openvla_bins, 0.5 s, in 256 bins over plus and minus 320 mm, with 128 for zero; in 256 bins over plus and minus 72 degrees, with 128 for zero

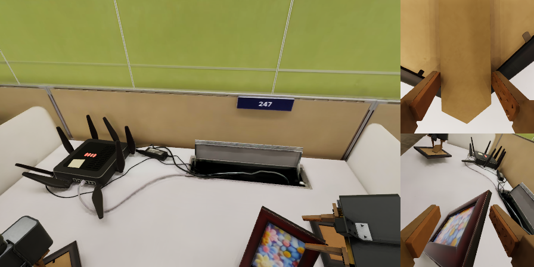R 223 199 385, -84 18 52, 22 -75 62, 45. L -396 343 446, -5 81 58, -31 54 -78, 47. Base. Camera 597, -1 -82 -57

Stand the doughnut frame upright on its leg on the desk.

96 132 129 177 117 116 158 170 115 135 124 142 134 123 128 128 128
